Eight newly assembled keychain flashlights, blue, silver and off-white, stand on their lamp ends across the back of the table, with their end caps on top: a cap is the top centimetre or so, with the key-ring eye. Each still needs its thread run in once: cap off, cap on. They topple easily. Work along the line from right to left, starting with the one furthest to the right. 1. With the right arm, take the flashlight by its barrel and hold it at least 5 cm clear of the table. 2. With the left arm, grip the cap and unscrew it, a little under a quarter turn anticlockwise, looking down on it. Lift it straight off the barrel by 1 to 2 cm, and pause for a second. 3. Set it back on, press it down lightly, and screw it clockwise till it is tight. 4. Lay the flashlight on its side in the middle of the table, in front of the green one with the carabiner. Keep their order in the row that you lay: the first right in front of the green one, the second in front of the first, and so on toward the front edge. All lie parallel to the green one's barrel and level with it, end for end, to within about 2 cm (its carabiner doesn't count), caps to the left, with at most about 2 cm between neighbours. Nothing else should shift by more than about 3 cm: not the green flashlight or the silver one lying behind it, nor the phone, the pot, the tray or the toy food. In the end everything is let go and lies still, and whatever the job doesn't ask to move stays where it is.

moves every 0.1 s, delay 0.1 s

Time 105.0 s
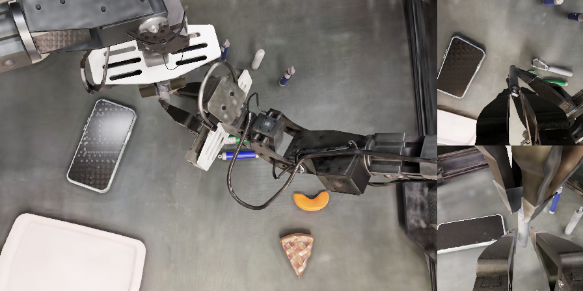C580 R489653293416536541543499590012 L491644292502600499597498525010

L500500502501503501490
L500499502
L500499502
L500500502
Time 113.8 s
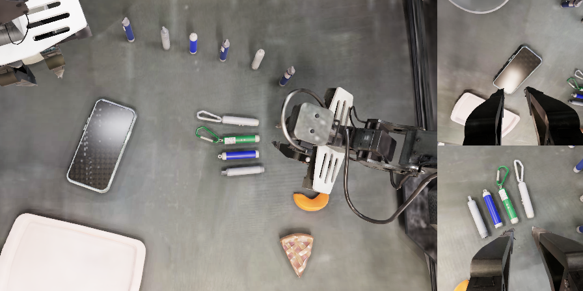C580 R535664281438575522526493596019 L454630292498600500593502538025

R520502525505513520500
R521504526505514519500
R522505525505513517500
R517504518504509511500
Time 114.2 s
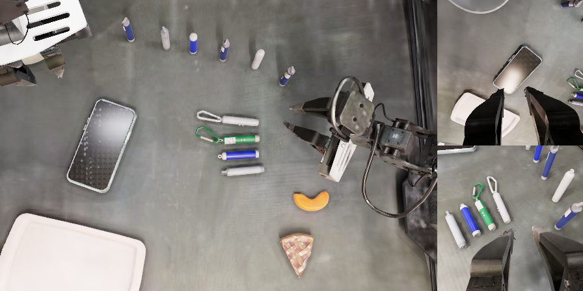C580 R540663289425556536541496591019 L454630292498600500593502538025

R516504516503508508500
R515505514503508507500
R516505515503508507500
R514505513502507506500
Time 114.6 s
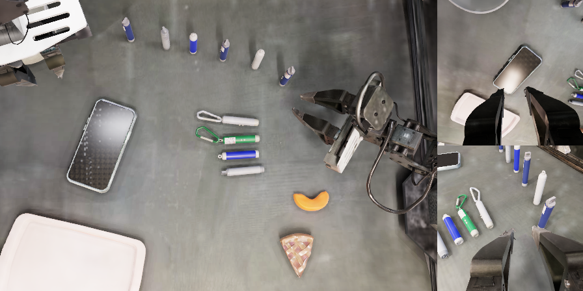C580 R544664295423545545549497587019 L454630292498600500593502538025

R512504510501506504500
R511504507501504503500
R511504507501504503500
R512505508501505503500
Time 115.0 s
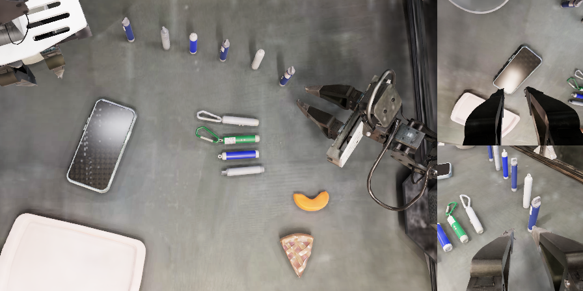C580 R546664298423538550554498584019 L454630292498600500593502538025

R511505508501505503500
R511504506501504502500
R510504504500503501500
R508504502
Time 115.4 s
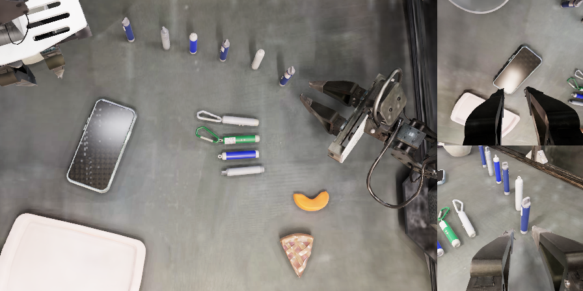C580 R548664300423534554557499582019 L454630292498600500593502538025

R507504501
R507504500
R506504500
R506504499
